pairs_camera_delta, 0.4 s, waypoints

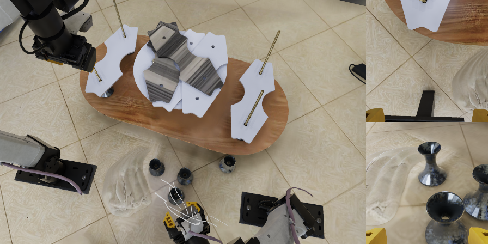R -12 256 745, -47 -62 63, 88 -40 27, 56. L -260 -139 610, -7 28 96, 97 26 -1, 57. Camera 875, -1 -41 -91

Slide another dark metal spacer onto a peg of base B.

R: position x=+7 y=-3 z=+6 rotation rx=+1.3 ry=+2.7 rz=-1.4 grip=+1 | L: rotation rx=+0.3 ry=-0.1 rz=-0.2 grip=-1
